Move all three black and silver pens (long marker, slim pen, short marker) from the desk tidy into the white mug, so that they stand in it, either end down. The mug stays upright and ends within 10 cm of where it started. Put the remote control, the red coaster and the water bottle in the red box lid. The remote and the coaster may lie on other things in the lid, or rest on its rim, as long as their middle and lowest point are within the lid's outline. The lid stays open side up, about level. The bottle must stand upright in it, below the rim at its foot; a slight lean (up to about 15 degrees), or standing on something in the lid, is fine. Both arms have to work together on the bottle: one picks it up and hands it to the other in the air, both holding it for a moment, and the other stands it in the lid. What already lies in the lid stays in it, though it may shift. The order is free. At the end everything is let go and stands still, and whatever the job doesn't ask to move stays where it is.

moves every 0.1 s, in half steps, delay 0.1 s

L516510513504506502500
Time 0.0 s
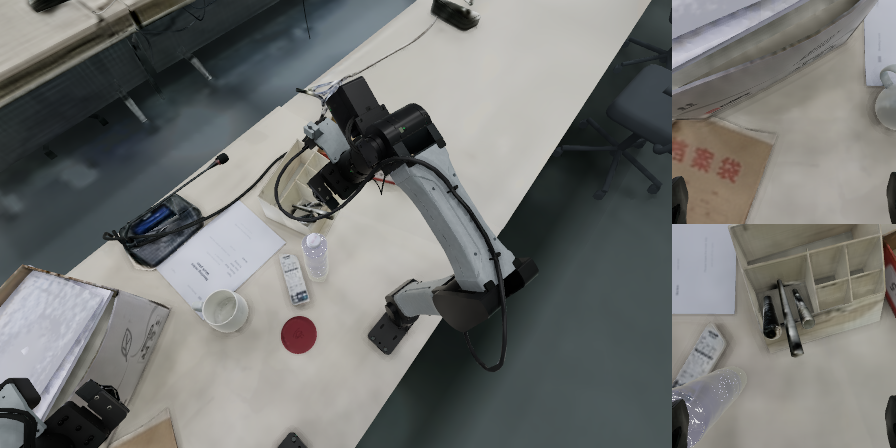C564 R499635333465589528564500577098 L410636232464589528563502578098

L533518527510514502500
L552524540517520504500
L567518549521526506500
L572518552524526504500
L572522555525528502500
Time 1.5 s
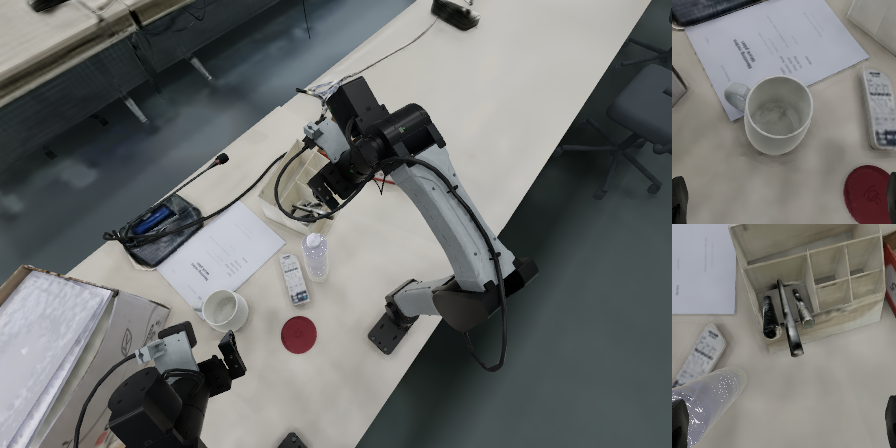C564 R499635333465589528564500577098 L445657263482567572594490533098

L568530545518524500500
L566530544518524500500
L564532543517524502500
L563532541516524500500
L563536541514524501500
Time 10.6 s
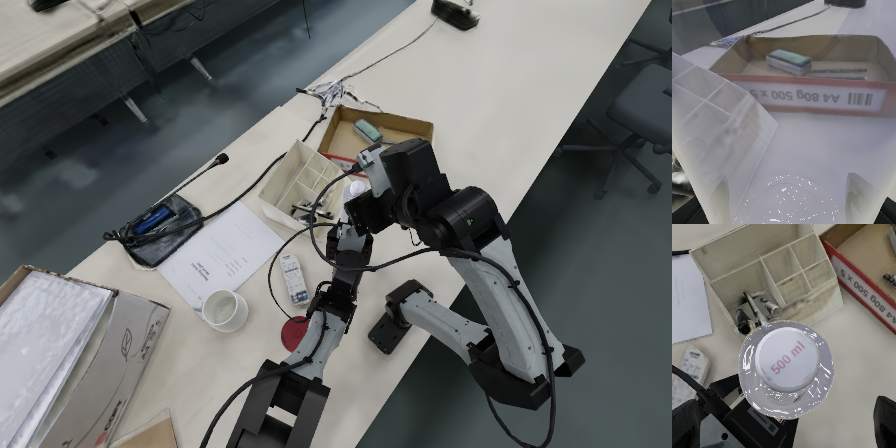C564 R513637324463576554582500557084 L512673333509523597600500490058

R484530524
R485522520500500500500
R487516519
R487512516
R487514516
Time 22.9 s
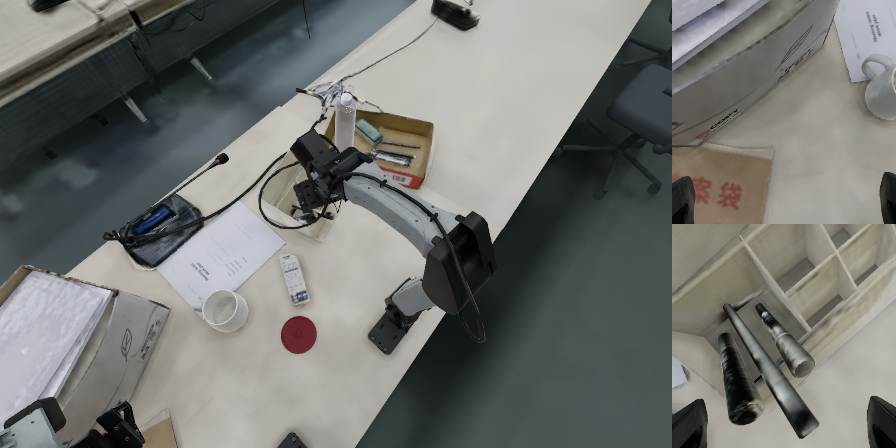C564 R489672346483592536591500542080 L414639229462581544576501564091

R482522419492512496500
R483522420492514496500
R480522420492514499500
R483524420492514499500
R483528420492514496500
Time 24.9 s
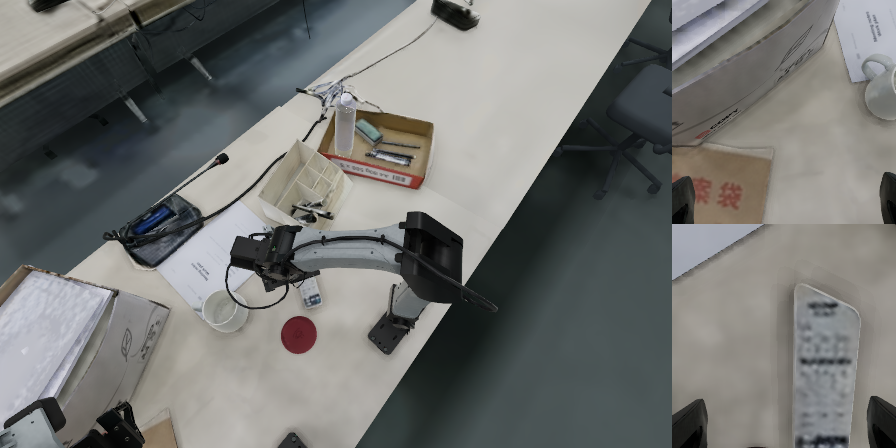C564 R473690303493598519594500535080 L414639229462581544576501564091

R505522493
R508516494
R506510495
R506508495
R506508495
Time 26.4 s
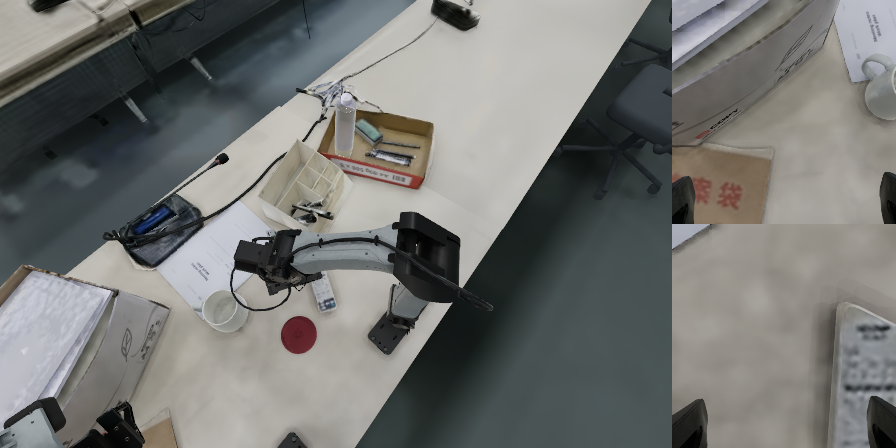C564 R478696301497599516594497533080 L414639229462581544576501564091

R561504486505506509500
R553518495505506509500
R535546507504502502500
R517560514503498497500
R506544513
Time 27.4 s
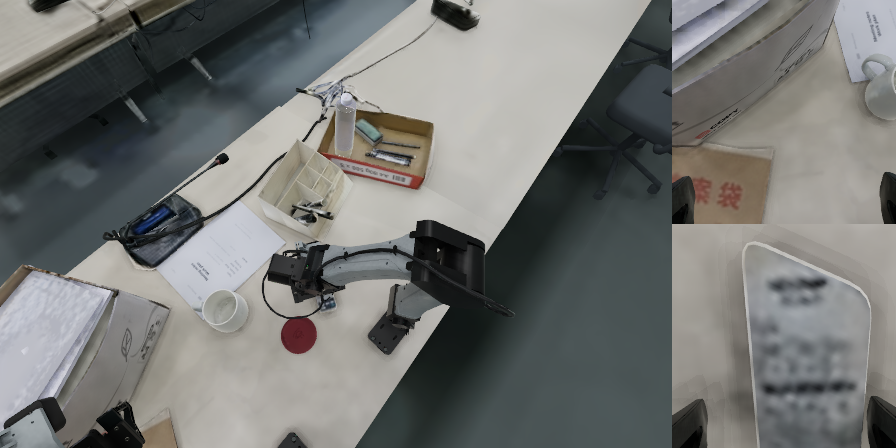C564 R488707300495599517595500530059 L414639229462581544576501564091

R501498504502496499460
R500498503502496499460
R500498503503498500460
R500498503503498500460
R503460497501500502490
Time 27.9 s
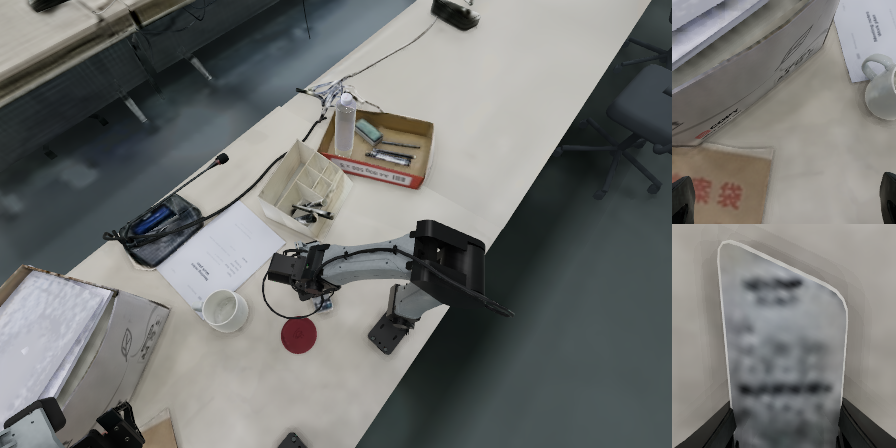C564 R488707300495599517595499532047 L414639229462581544576501564091

R507424489
R512396505502506506490
R503382529506510516490
R516402544506512516490
R526422554506510513490
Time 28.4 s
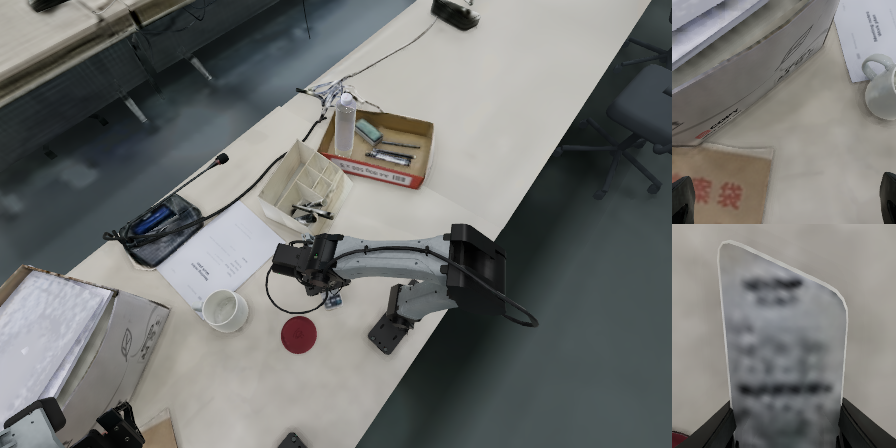C564 R496692302500599516596496527047 L414639229462581544576501564091

R532436554506508511490
R535438554506506508490
R533440558506504508490
R534442563506504508490
R534444563506502508490
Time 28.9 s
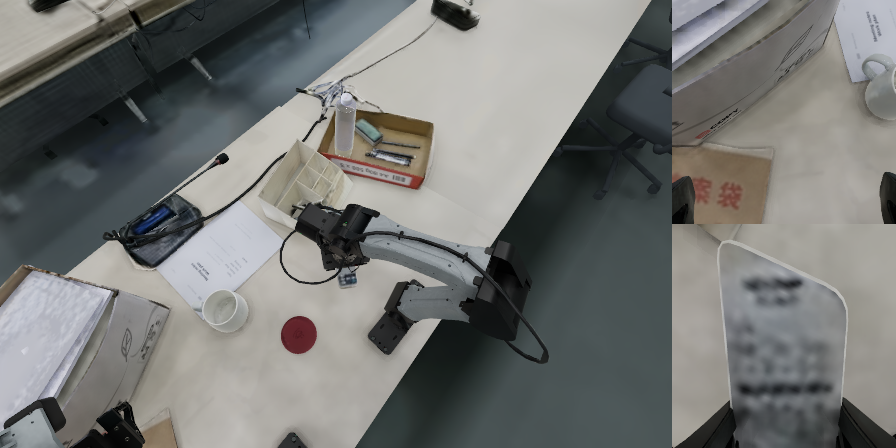C564 R507684315501598518599496515047 L414639229462581544576501564091

R532450567505500509490
R529454569505500509490
R528458571506500508490
R526468572505498506490
R523474577504500505490
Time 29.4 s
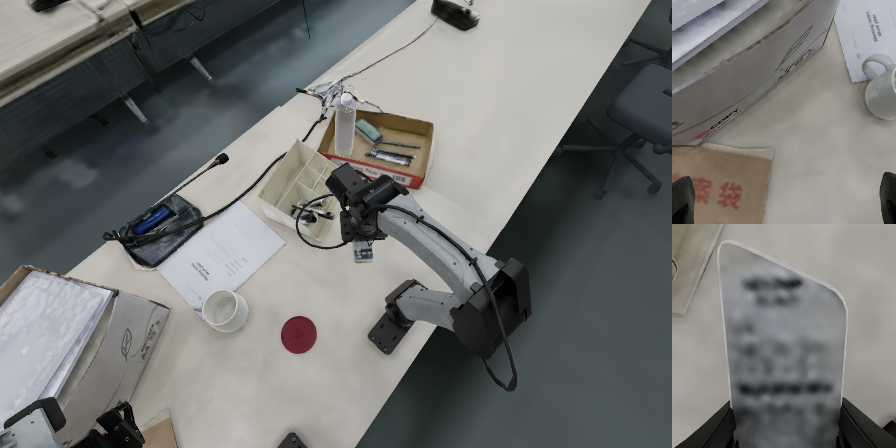C564 R518679329502598520600496507047 L414639229462581544576501564091

R518476581505500506490
R516478585506500508490
R518478587506502508490
R516480588506502508490
R515482589508502506490
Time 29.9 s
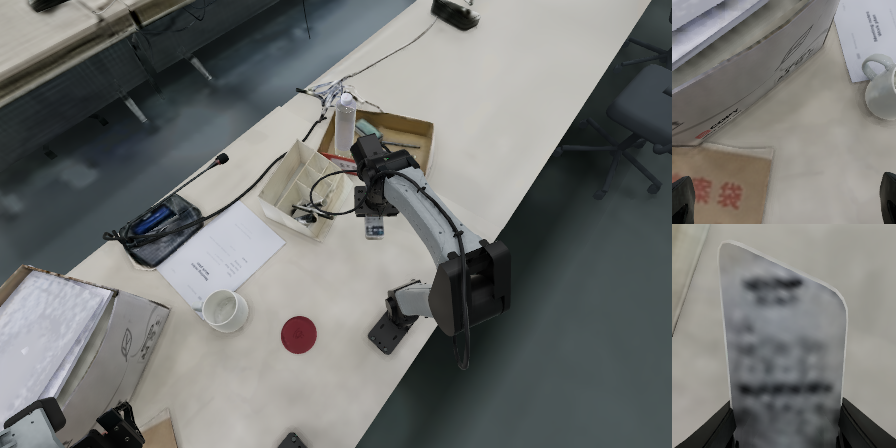C564 R524679343504598519600496501047 L414639229462581544576501564091

R516482591509504508490
R516482591509504508490
R517482592508506506490
R517482592508506506490
R518484594511506507490
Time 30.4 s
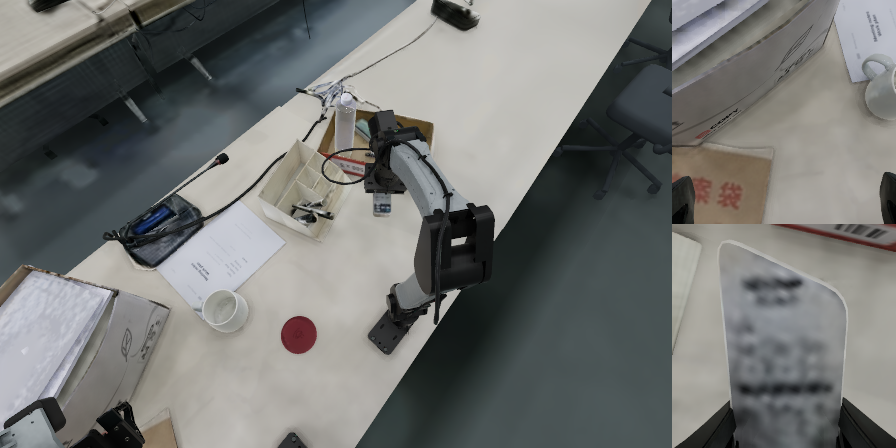C564 R532679362505598520600496494047 L414639229462581544576501564091

R520484596511506507490
R520482596509508505490
R520482596509508505490
R520484596511508507490
R523484593509510505490
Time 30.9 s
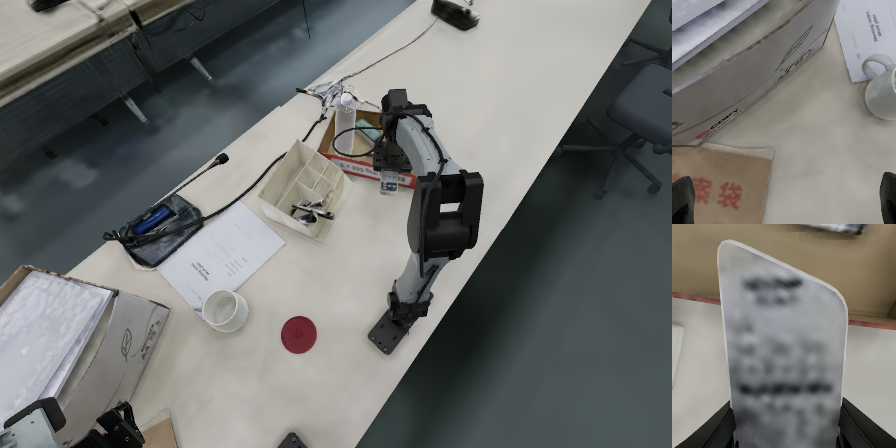C564 R538680379506597522599497487047 L414639229462581544576501564091

R523484593509510505490
R523486593508510506490
R523488590507510505490
R525488589507510505490
R522500586507510505490
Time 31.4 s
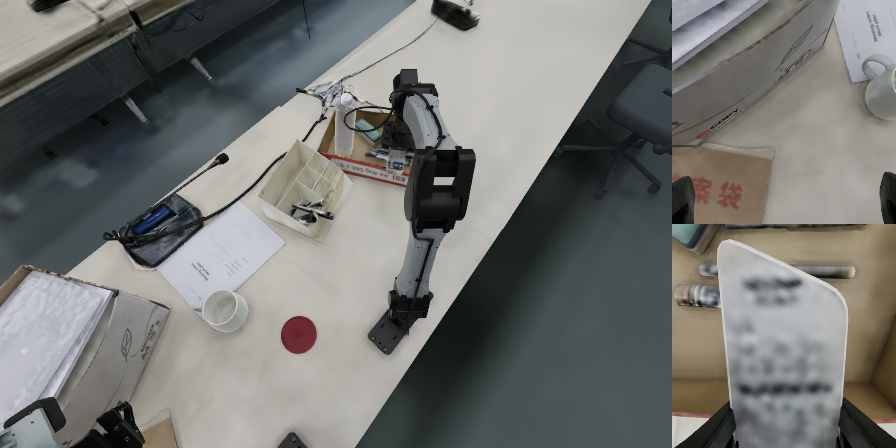C564 R545681397508597523598497480047 L414639229462581544576501564091

R524510585505510506490
R521518579502510506490
R513536557498508507490
R502544537498506507490
R494542521496504508490
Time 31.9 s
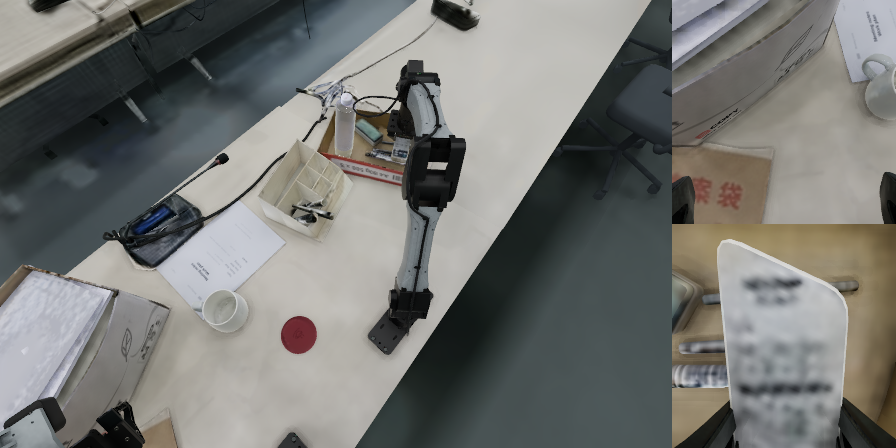C564 R550688409508597521597497475047 L414639229462581544576501564091

R493532519499504508490
R494522524504504507490
R494514524506506508490
R493512519504504507490
R493512514504504507490
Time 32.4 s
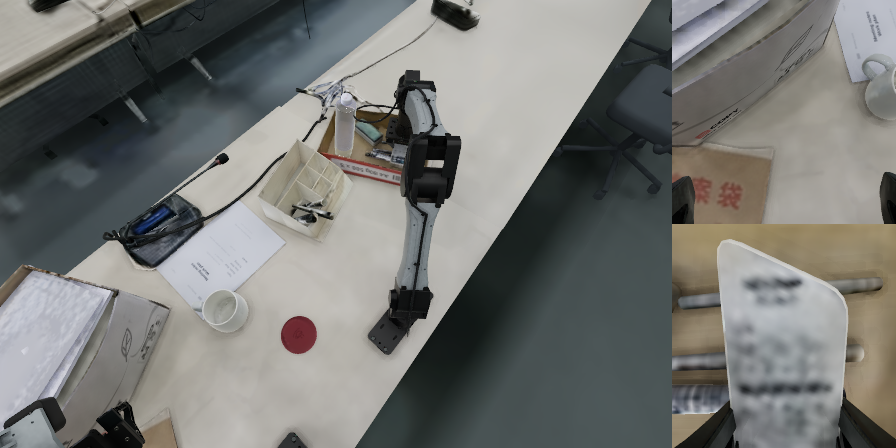C564 R551696410507598517597497475047 L414639229462581544576501564091

R493516514502504506490
R493514514502504506490
R494520508498504507490
R494522508499504508490
R492512509501504507490
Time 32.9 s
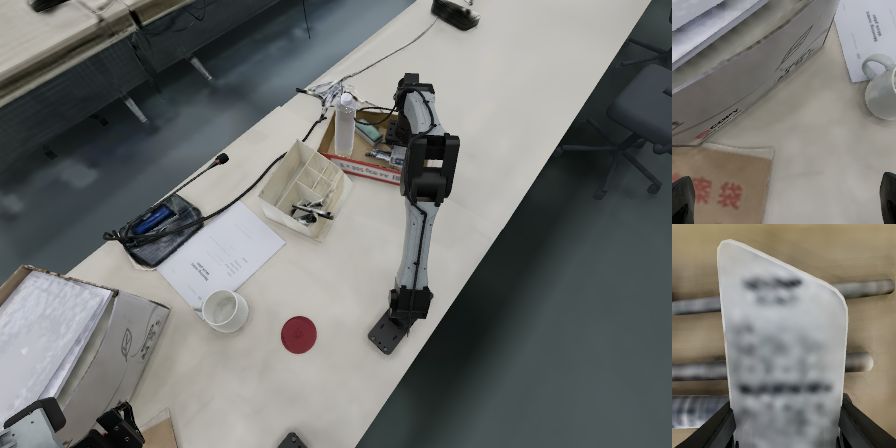C564 R551700410507599515597497475047 L414639229462581544576501564091

R493502511504504507490
R491500510505504506490
R491500510504504505490
R492500506502504506490
R491500505502504506490
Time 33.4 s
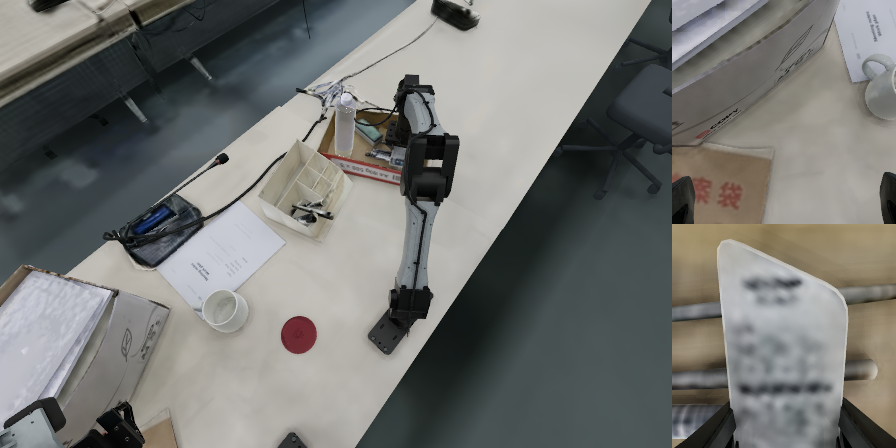C564 R551700411507599516597498475047 L414639229462581544576501564091

R491500505501504504490
R494500505
R495500504
R497498505
R498498504
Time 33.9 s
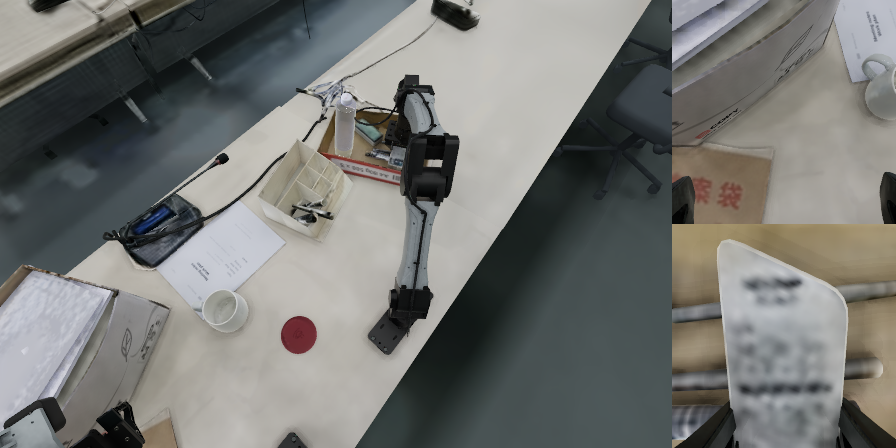C564 R550700411505599516596499473047 L414639229462581544576501564091

R498498504
hold
hold
hold
hold
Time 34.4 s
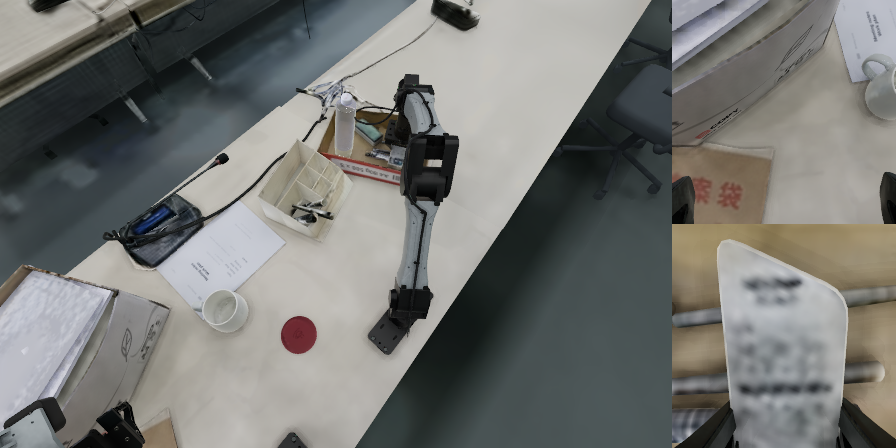C564 R550700412505599516596500472047 L414639229462581544576501564091

R502498499500498500519
R502498499500498500519
R499500498500498500517
R499500498
hold
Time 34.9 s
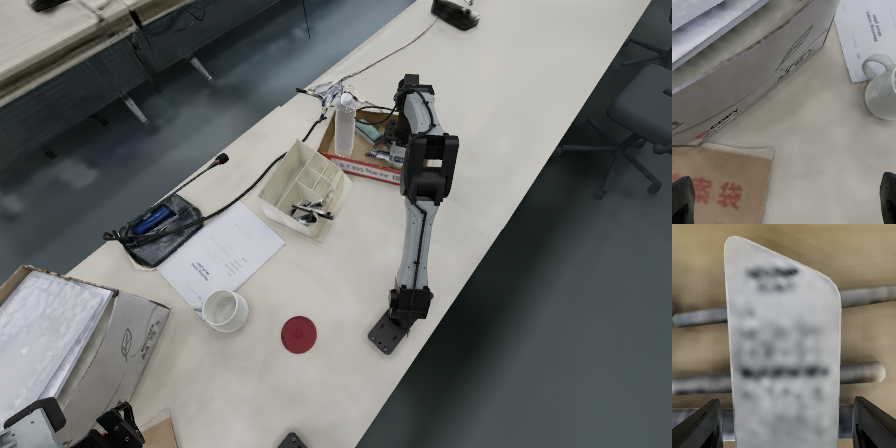C564 R550700412505599516596500472065 L414639229462581544576501564091

hold
R502462499504500499500
R500424500508500501500
R490394485520492502500
R478374477532484504500
R465388449536474509500
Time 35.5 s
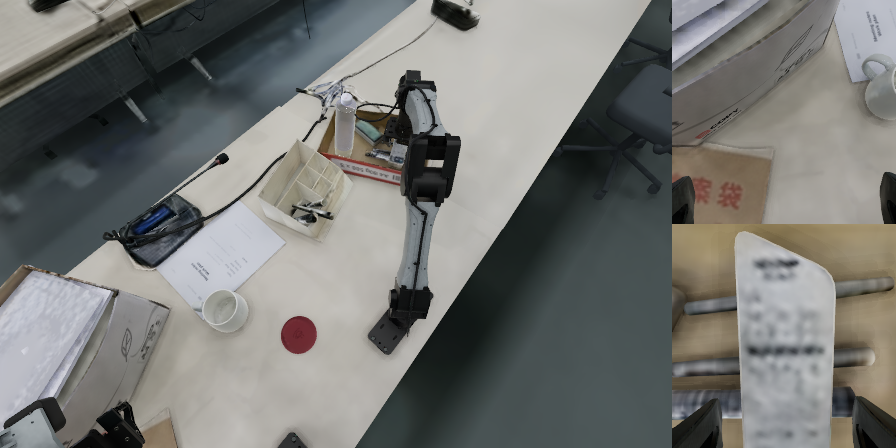C564 R549692409503598521597502475065 L414639229462581544576501564091

R459416435535468510500
R451456419527464511500
R447480414523462512500
R441484414523460512500
R438478416526458512500
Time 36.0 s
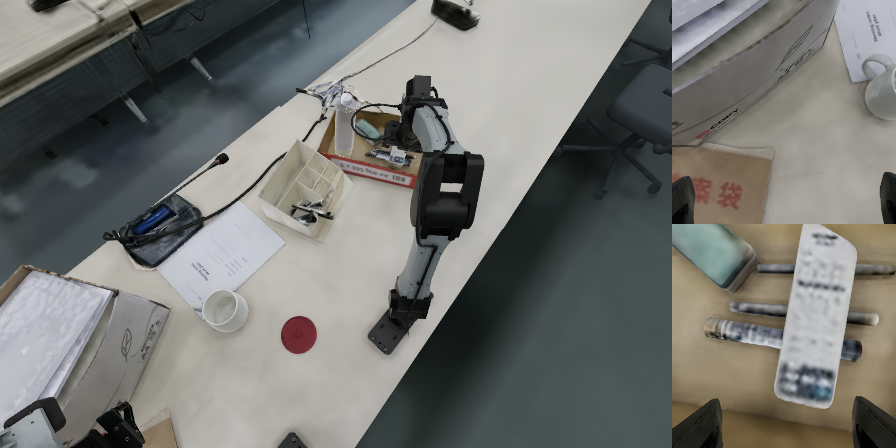C564 R543682397493591541599512492065 L414639229462581544576501564091

R435474416529458513500
R435474416529458513500
R436478413527458511500
R435480416529458513500
R437484415529456513500
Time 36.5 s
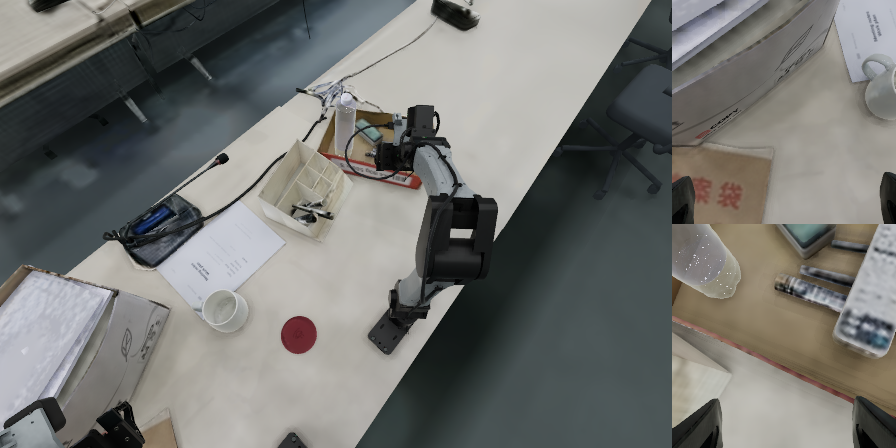C564 R533677379474579555596518520065 L414639229462581544576501564091

R437486415529456513500
R436488413529456513500
R436490413529456513500
R434494412529456513495
R436498410527456514495
